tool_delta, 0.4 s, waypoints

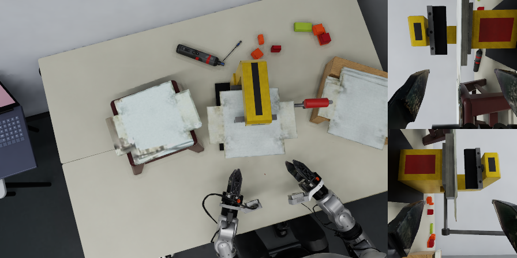R 302 1110 53, -69 -1 73, 0 -100 -1, 81. L 132 1109 25, 19 0 98, 0 100 0, 81. Camera 1261, 0 99 14, 100 0 0

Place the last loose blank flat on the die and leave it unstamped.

R500500490500500500501 L501500490500501499501
